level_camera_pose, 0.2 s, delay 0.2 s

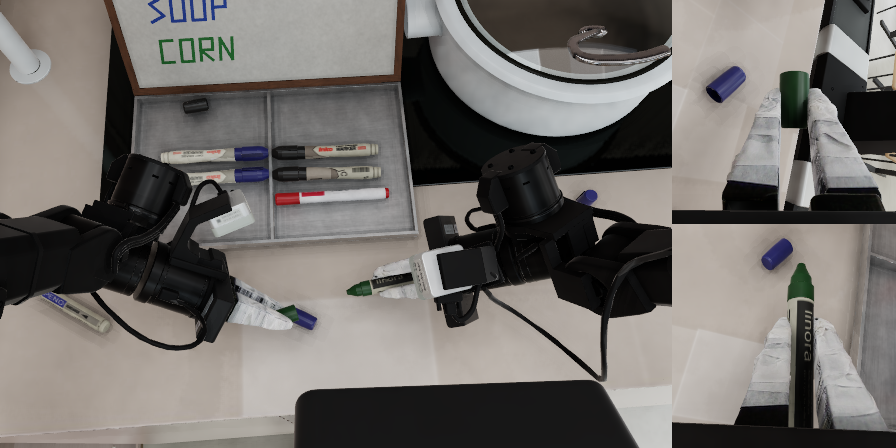R 55 604 156, -84 55 -5, -21 -23 95, 15. L -61 598 122, 84 50 -19, 26 -68 -68, 17. Camera 684, 0 94 35, 100 0 0
R514651289416555495479477595015 L485649281584550481526432432017

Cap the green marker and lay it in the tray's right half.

R509650287416554491474475593000 L486650281585549479523430432000
